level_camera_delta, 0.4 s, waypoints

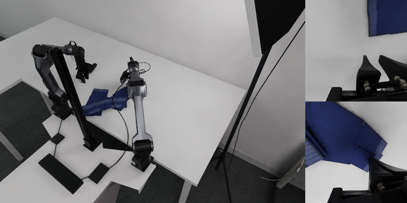R -104 986 1063, 1 98 20, 29 -19 94, 0. L -439 933 1083, 0 100 -2, -28 -2 -96, 36. Camera 1002, 1 73 69, 100 -1 0

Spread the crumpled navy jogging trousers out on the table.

R536484476492512500515 L565500485499504496501
